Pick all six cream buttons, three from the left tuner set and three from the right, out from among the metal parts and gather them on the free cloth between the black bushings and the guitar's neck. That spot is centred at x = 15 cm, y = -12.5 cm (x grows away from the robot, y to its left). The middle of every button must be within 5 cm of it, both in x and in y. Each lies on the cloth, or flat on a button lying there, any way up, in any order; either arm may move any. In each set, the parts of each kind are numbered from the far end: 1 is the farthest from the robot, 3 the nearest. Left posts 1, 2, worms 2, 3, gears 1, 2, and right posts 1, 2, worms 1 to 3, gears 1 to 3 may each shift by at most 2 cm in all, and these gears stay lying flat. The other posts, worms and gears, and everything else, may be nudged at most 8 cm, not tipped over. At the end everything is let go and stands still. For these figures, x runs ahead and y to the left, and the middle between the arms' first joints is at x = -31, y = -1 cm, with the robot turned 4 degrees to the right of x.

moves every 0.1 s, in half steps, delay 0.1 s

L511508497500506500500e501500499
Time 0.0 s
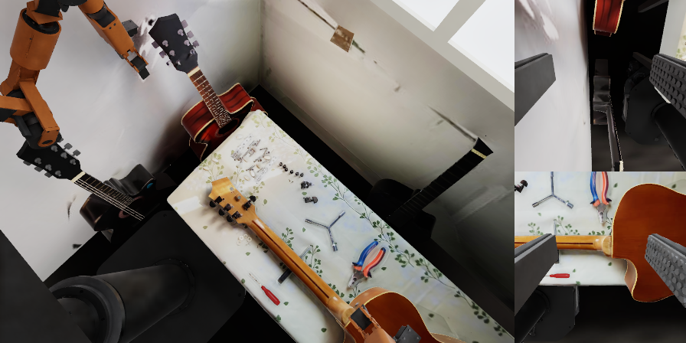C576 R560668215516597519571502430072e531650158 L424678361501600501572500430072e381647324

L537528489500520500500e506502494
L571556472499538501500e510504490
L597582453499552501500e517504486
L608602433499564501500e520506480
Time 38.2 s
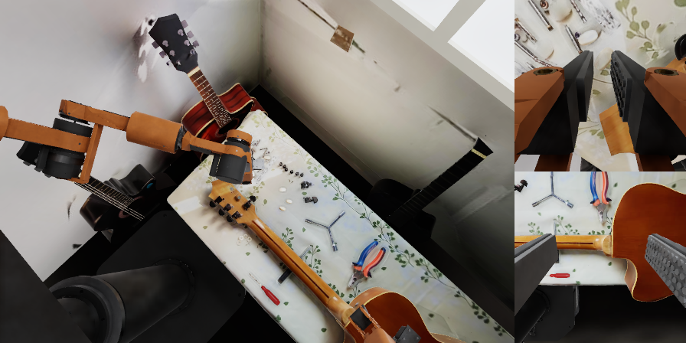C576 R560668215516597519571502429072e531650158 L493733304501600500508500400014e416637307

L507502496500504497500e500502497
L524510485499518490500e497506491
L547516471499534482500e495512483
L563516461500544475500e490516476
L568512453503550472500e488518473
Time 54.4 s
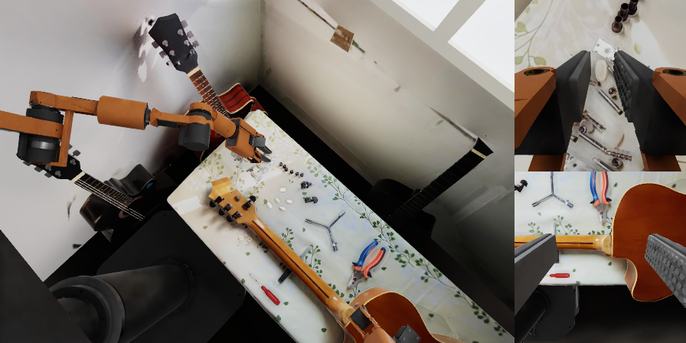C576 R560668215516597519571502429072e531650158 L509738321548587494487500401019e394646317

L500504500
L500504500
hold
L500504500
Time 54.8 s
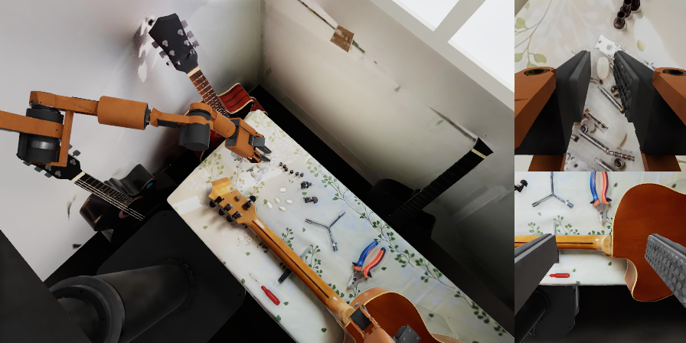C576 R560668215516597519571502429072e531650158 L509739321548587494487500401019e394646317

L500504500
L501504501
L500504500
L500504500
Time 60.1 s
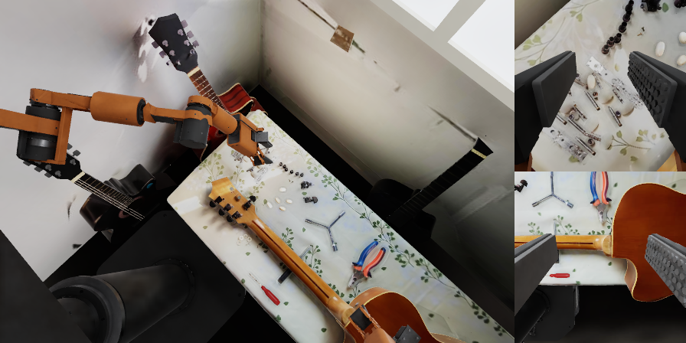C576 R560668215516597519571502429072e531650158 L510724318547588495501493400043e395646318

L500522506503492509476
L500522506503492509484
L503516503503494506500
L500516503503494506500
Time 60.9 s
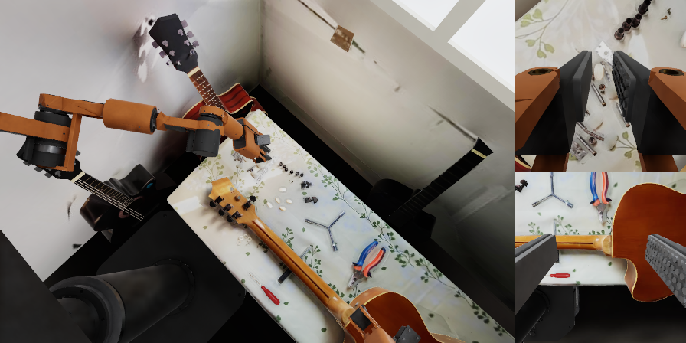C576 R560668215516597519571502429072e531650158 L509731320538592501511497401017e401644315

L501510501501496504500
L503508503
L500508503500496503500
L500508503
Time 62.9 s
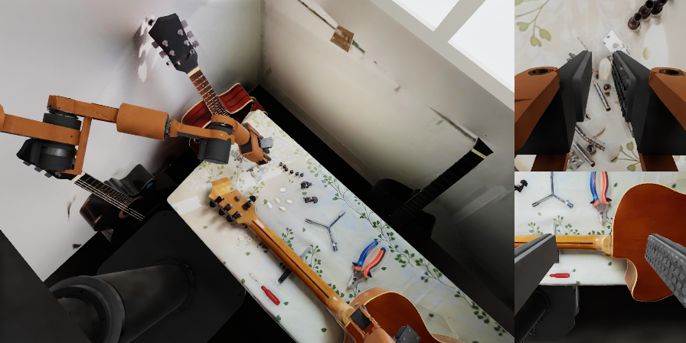C576 R560668215516597519571502429072e531650158 L509738321532595506518500402017e407641312

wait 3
L501502499
hold
L503502497
L503504497
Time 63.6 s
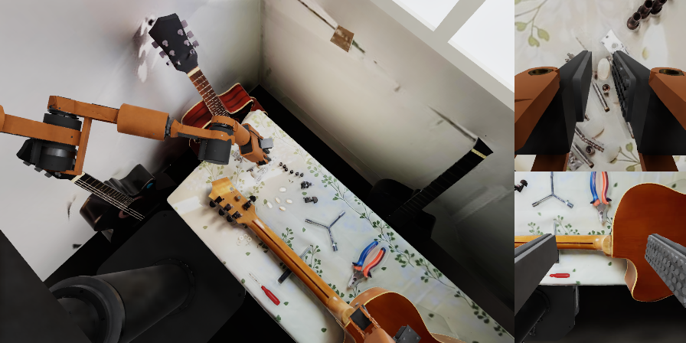C576 R560668215516597519571502429072e531650158 L509739321532595506518500402017e407641312

L501504499
L501504501
hold
L501502499
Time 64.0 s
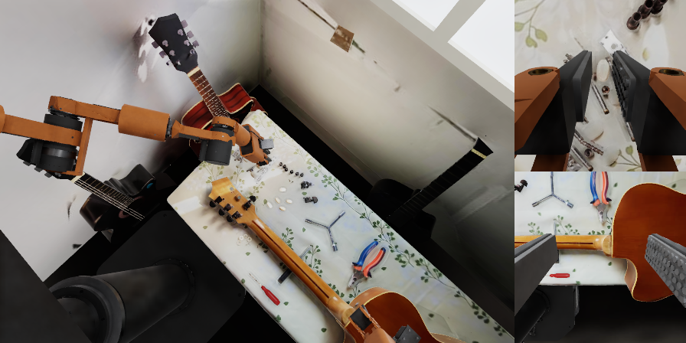C576 R560668215516597519571502429072e531650158 L509739321532595506518500402017e408641312

L500504497
L500506500
L500506500
L499504499
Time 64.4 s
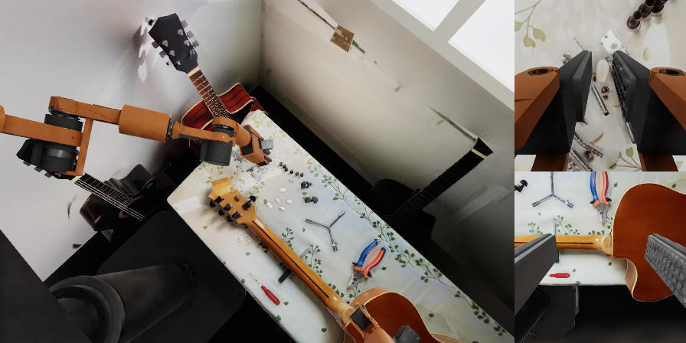C576 R560668215516597519571502429072e531650158 L509740321532595506518500402017e408641312

L500504500
L500506500
L500500500
L500500500
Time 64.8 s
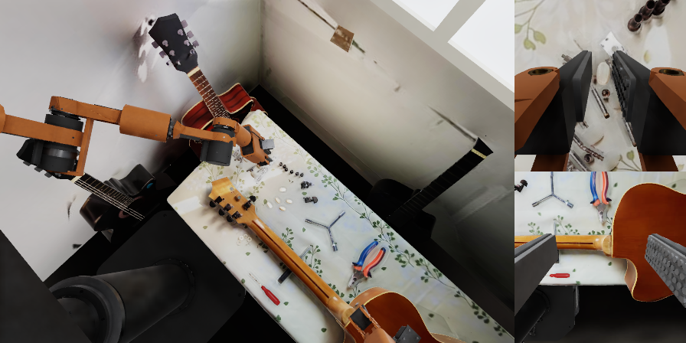C576 R560668215516597519571502429072e531650158 L510740321532595506517500402017e409641312

hold
hold
L500502500500500500495
L500500500500500500495
L500500500500500500495
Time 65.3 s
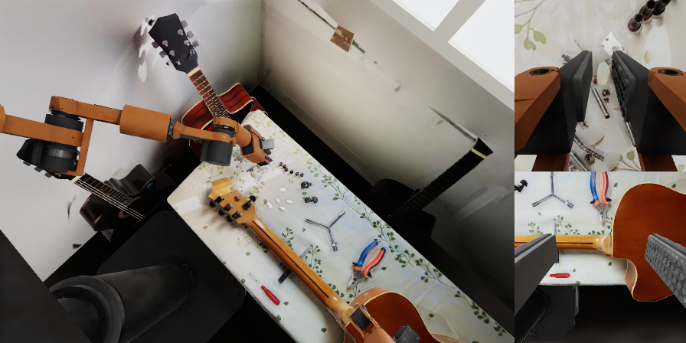C576 R560668215516597519571502429072e531650158 L510740321532594506517500402014e409641312

L500500500500500500495
L500500500500500500495
L500500500500500500495
L500500500500500500495
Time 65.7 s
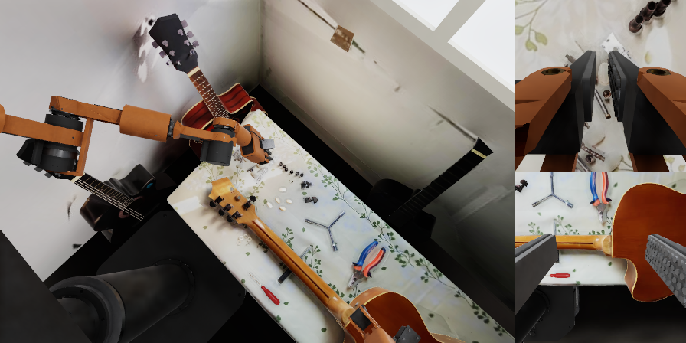C576 R560668215516597519571502429072e531650158 L510740321532594506517501402010e409641312

L500500500500500500495
L500492500500500500508
L500484500
L500466500
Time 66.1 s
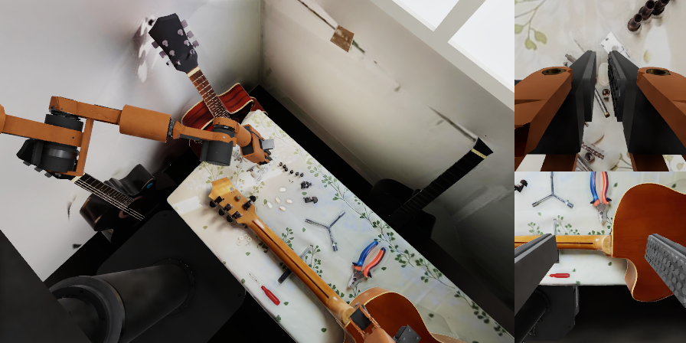C576 R560668215516597519571502429072e531650158 L510739321532595506517500401010e408641312

L500450500
L499472501
L500494500
hold
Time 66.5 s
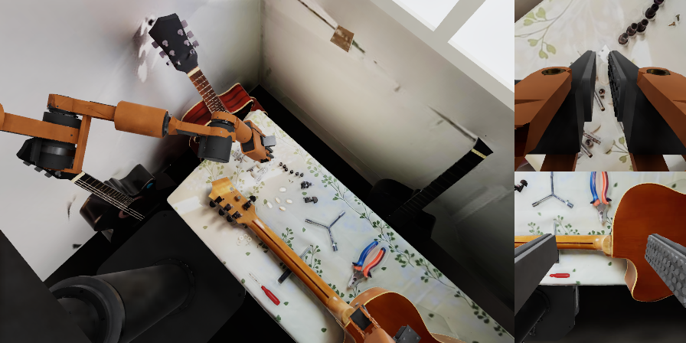C576 R560668215516597519571502429072e531650158 L511732320533594506517500401010e407641313

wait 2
Le500500500
L501502496497494500500e501500499
L500504489494486500500e503500494
L502504484493480501500e506500492
L502504479493476501500e509500489
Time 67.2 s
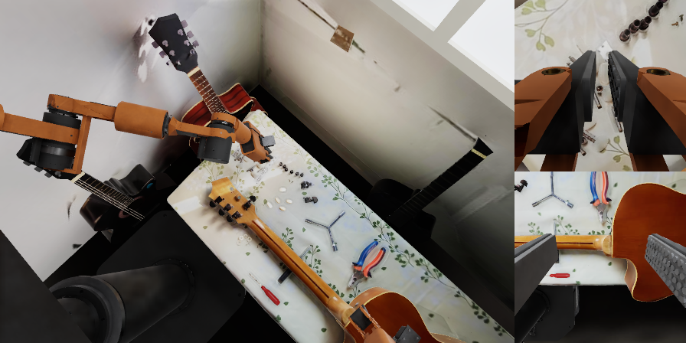C576 R560668215516597519571502429072e531650158 L510733319532595505525497403010e407641313

L502504476492472500500e507500487
L503506475489468500500e509500486
L502506470487464501500e510498485
L503504469487462501500e511498483
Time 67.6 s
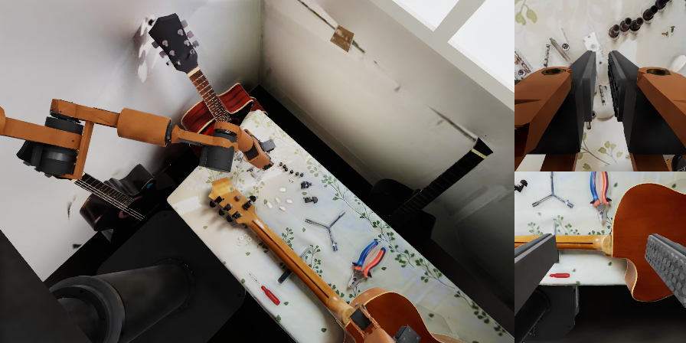C576 R560668215516597519571502429072e531650158 L510734314530595505548490413010e409641310

L503506469489462500500e510500482
L503506466489460500500e510500482
L502506465487458501500e512498480
L503504466487460501500e512496480
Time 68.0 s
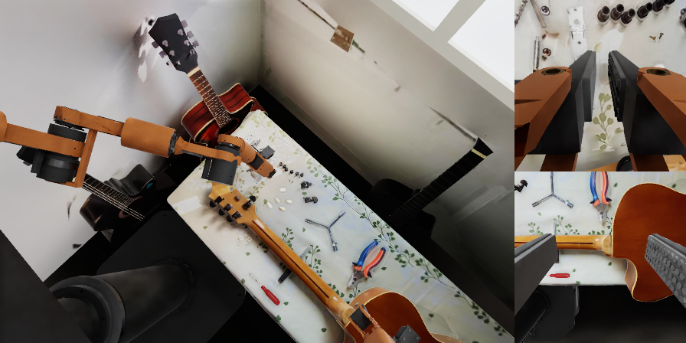C576 R560668215516597519571502429072e531650158 L511736307528596505573482434010e411641306

L503504469489460500500e510498482
L503502469490462501500e509498483
L502502470490464501500e510496485
L502502473492466500500e507498485
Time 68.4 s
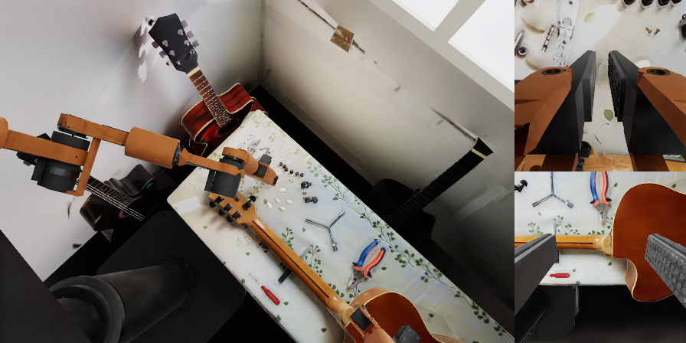C576 R560668215516597519571502429072e531650158 L511737300525597505590478462010e414640302

L502502479493472499500e506498486
L503500480494476500500e506498489
L502500484496480501500e507496490
L502498487497486500500e504498493
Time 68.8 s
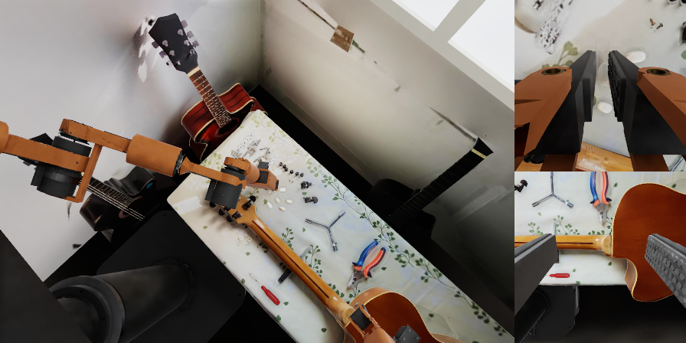C576 R560668215516597519571502429072e531650158 L511737296524597505596477484010e415640299

L500500494497492500500e500500497
Le500500497
hold
hold
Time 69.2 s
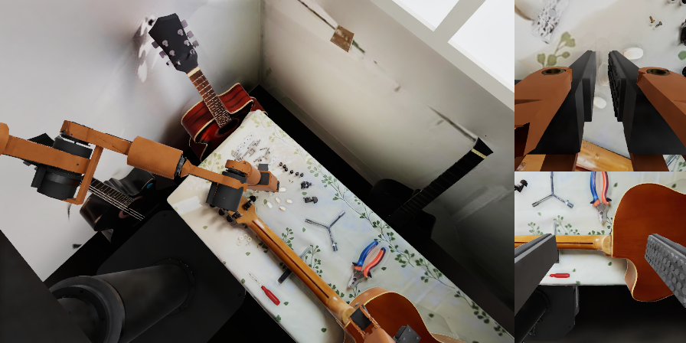C576 R560668215516597519571502429072e531650158 L511737295524597505597477489010e416639298

hold
hold
L501510499
L500522500
L500514500
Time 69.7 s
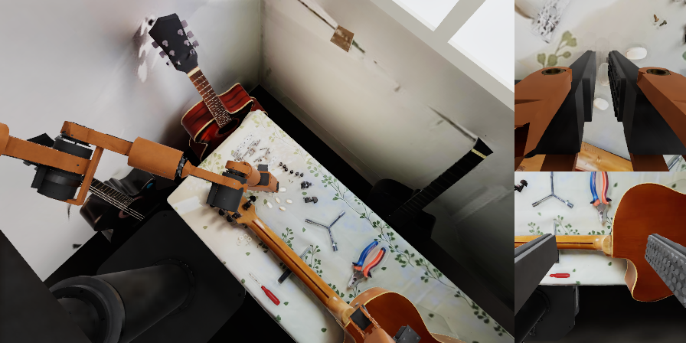C576 R560668215516597519571502429072e531650158 L511739295524597505597477489010e416639298

L500504500
L501502499500500500514
L500500500500500500509
L500500500500500500506
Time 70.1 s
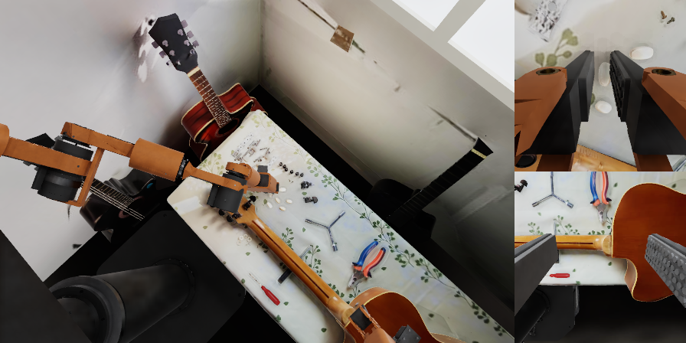C576 R560668215516597519571502429072e531650158 L511740294524597505597477489016e417639297

hold
hold
hold
L500490500
L500482500
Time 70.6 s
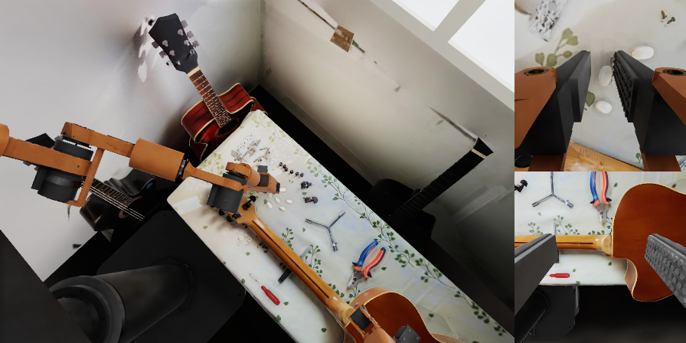C576 R560668215516597519571502429072e531650158 L511740294524597505597477489019e416639298

L500448500500500500516
L500416500500500500516
L490408504500500500540
L479410507500500500540
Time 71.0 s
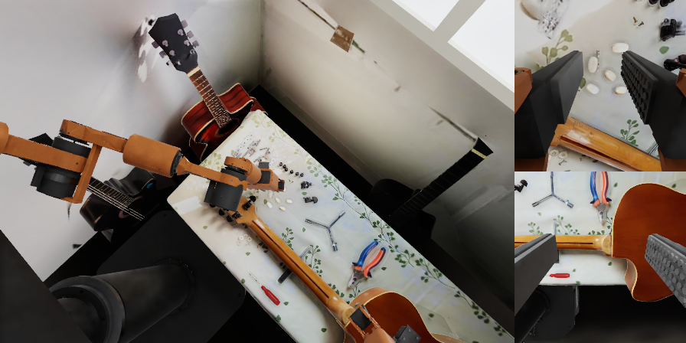C576 R560668215516597519571502429072e531650158 L511726294524597505597477489037e415640299

L486452506500500500530
L496492501500500500512
Le497504491
hold
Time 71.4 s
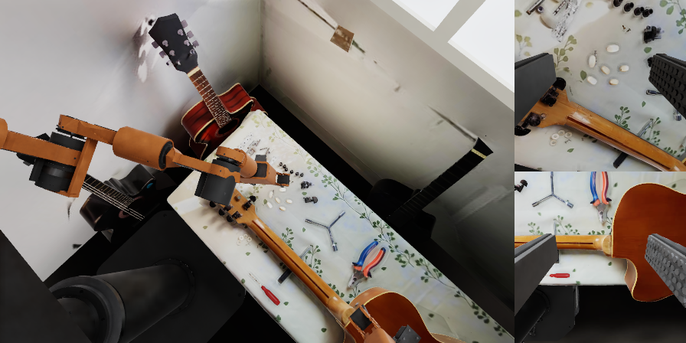C576 R560668215516597519571502429072e531650158 L509717295525597505596476489071e413641302

hold
hold
hold
L477504525500500506500e490504513
L420512581500502517500e466510551
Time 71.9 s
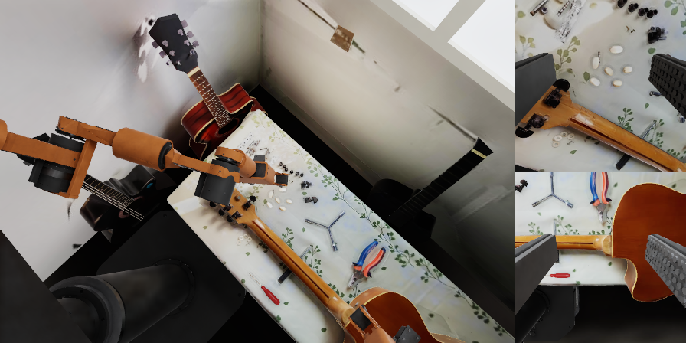C576 R560668215516597519571502429072e531650158 L507718296522597504597478488071e409642305

L363508637498506527500e437512590
L333494661495508530500e421506608
L346476643494506525500e424498597
L397476592497504517500e450494563
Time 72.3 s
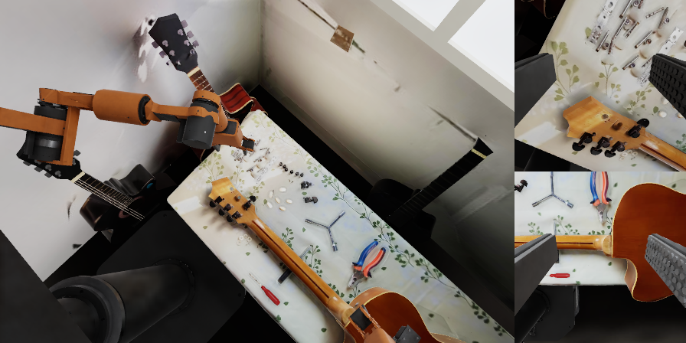C576 R560668215516597519571502429072e531650158 L479718323505600502599496484071e400643318

L460490536499502507500e481496524
L494498506
hold
hold
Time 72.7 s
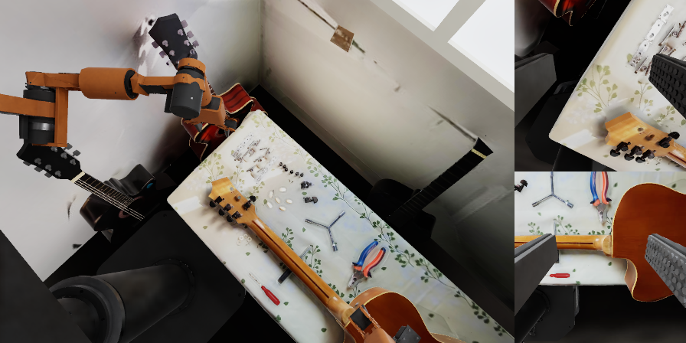C576 R560668215516597519571502429072e531650158 L470715332500600501598501482071e394642326

hold
R499504507e499500504
R498512530501496504500e494502514
R497524557504492507500e490504527
R489538583506490509500e481506538
R482552604504486510500e477506551
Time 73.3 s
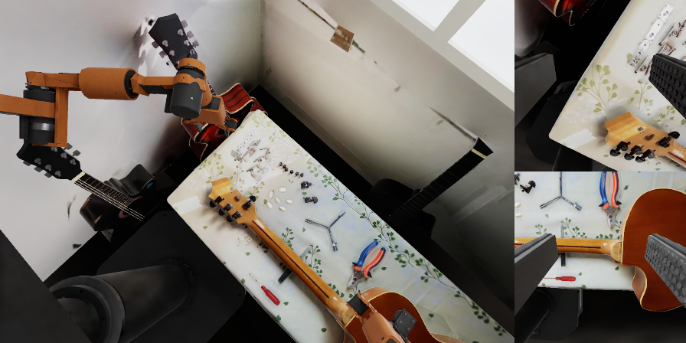C576 R559672224511597521573506432072e529650162 L470715332500600501598501482071e394642326

R473562621504482510500e473504561
R462572633503480509500e468502568
R450582638501478507500e464498572
R436588638500476506500e461496575
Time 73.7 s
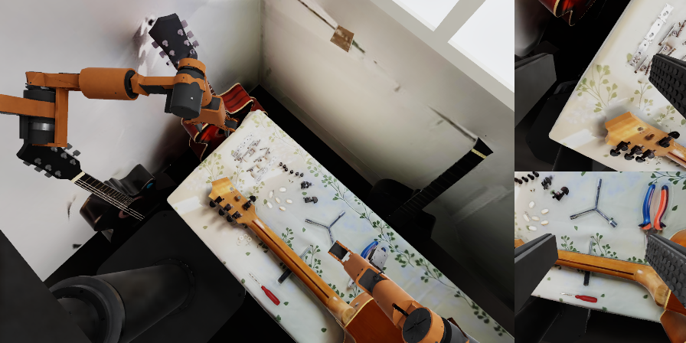C576 R552687250501597524581513443072e523651175 L470715332500600501598501482071e394642326

R427592634499476501500e457492576
R418594625497474497500e454490573
R414592609497472494500e455486569
R414586595497472494500e456484563
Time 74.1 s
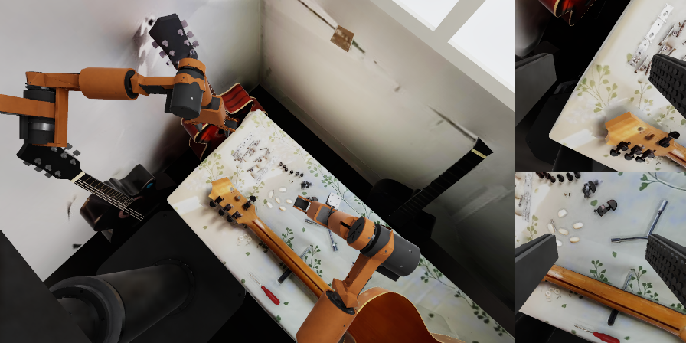C576 R536708278497598522591512460072e514649190 L470715332500600501598501482071e394642326

R419580580497472491500e457482559
R426570564497474489500e463482551
R437558550497476489500e467482544
R452546536499480490500e473484535
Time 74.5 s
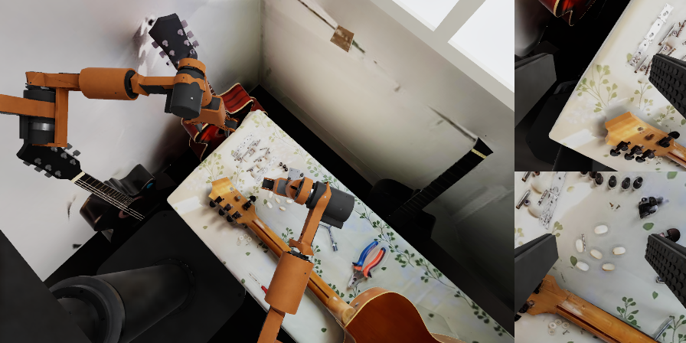C576 R520725294499598519598505479072e505646202 L470715332500600501598501482071e394642326

R464532524499486493500e479488524
R480518514499492496500e487492515
R493504507e496496507
hold
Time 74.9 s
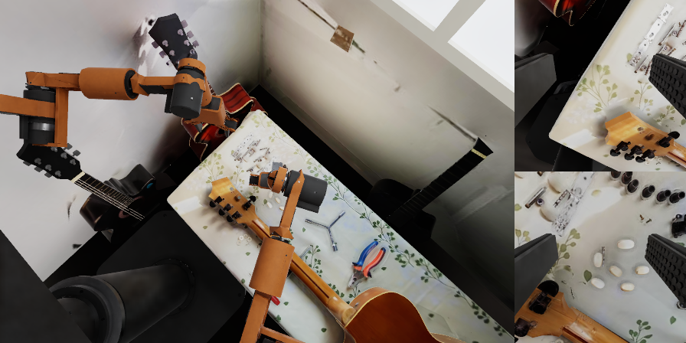C576 R513731298502598518599500488072e501644206 L470715332500600501598501482071e394642326

hold
hold
hold
R501506499500500500460
R504510499500500500460
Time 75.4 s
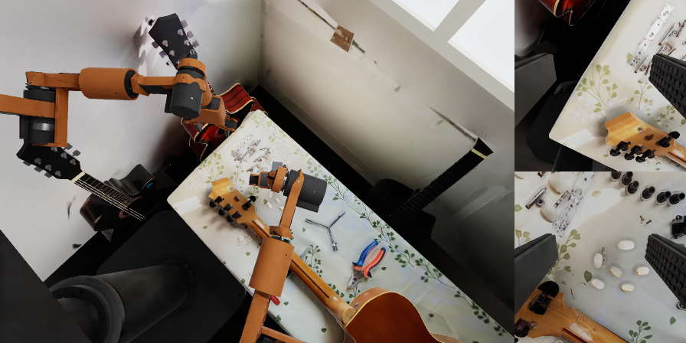C576 R514731298502598518599500488067e501644207 L470715332500600501598501482071e394642326

R504510499500500500460
R503508500500500500469
R503508500500500500487
R503508500
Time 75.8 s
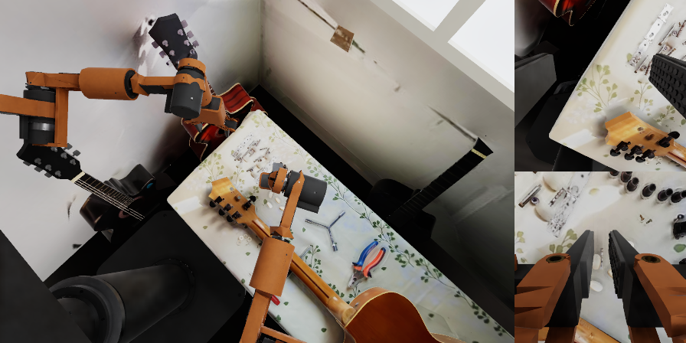C576 R514733298502598518599500488011e502644207 L470715332500600501598501482071e394642326

R500506500e513500499
R500506500e514500497
R503506500
R501506499
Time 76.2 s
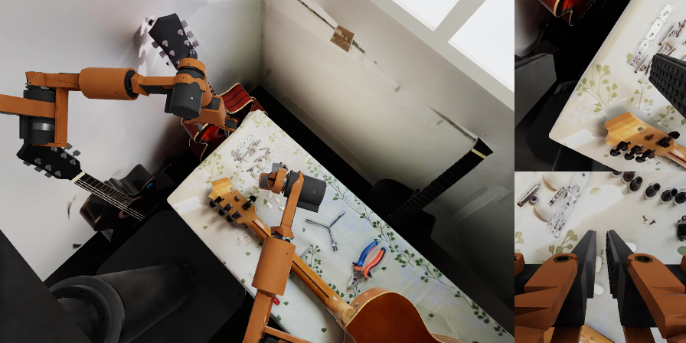C576 R514735298502598518599500489008e503644207 L470715332500600501598501482071e394642326

hold
R500502500
R500504500
R499506501
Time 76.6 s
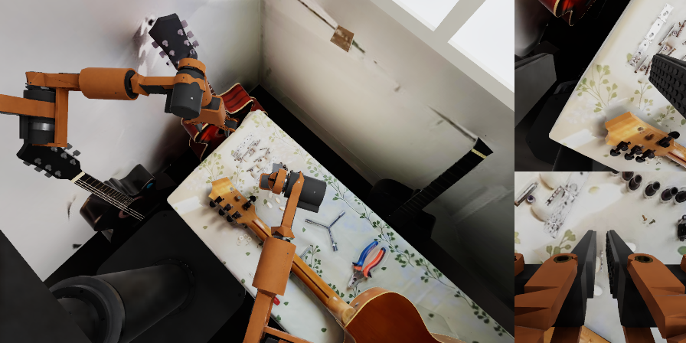C576 R514735298502598518599500489008e503643207 L470715332500600501598501482071e394642326

R500506500
R500504500
R500504500e513498499
Re513498499
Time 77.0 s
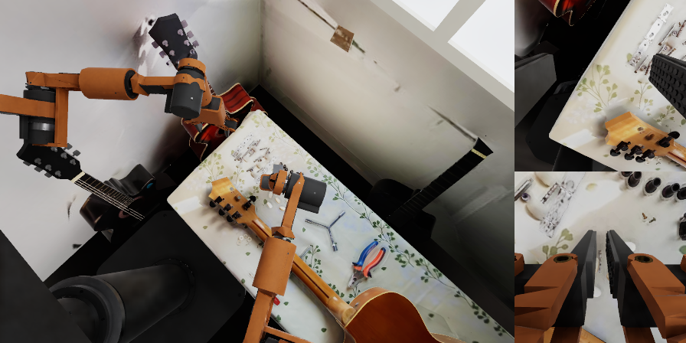C576 R513736299502598518599500489008e503643207 L470715332500600501598501482071e394642326

R501502501
R501504499
R500504500
hold
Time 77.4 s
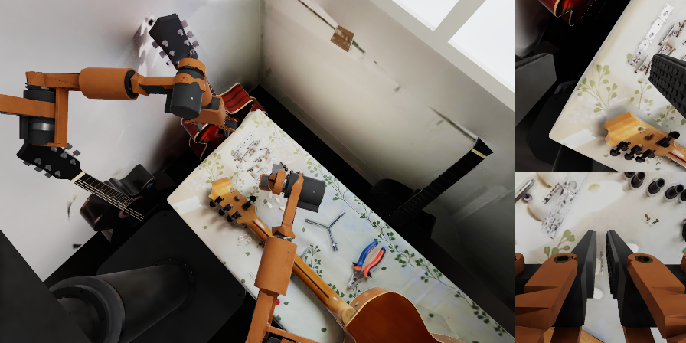C576 R514737298502598518599500489008e505643207 L470715332500600501598501482071e394642326

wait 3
R499502499
R500504500
R501504499
R500504497
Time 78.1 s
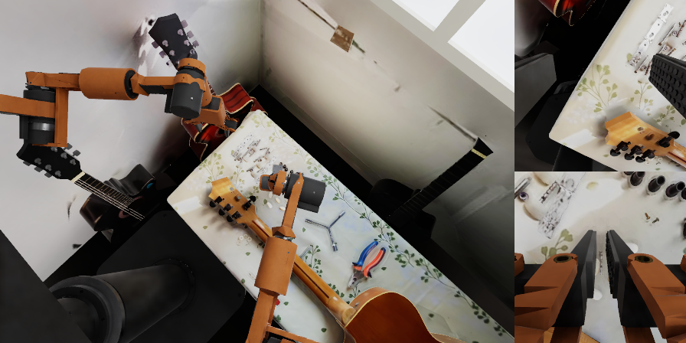C576 R514738298502598518599500488008e505643207 L470715332500600501598501482071e394642326

R499504499
R500506500
R500504500
R500504500
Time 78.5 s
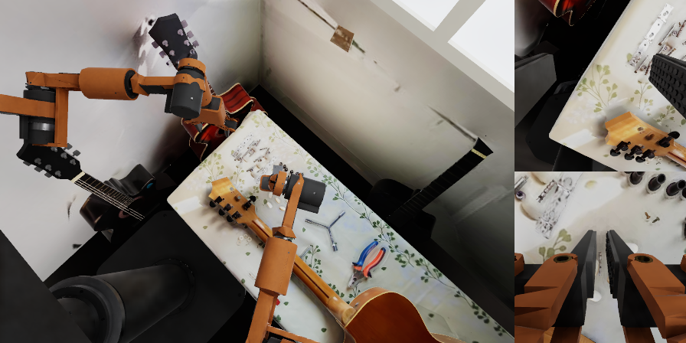C576 R515739298502598518599500488008e505643207 L470715332500600501598501482071e394642326

R500506500
R500504500
R500504500e511498500
R500504500e511498500
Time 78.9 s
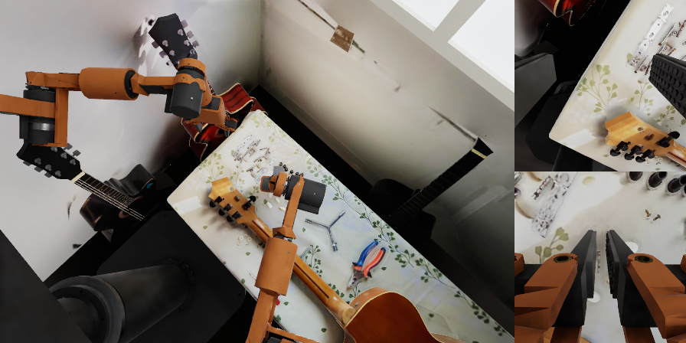C576 R514740298502598518599500488008e505643207 L470715332500600501598501482071e394642326

R500504500
R500504500
R500504500
R500504500
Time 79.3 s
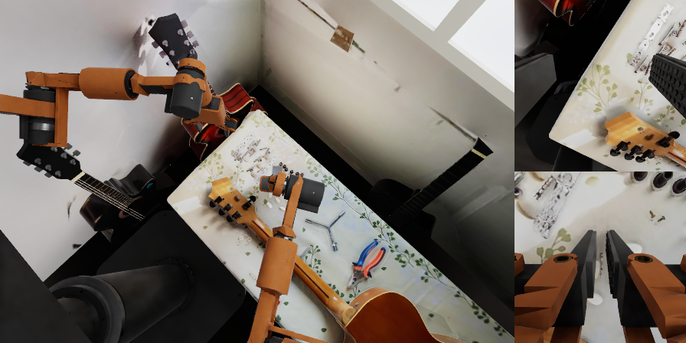C576 R514740298502598518599500488008e506643207 L470715332500600501598501482071e394642326

R500506500
R500506500
hold
hold
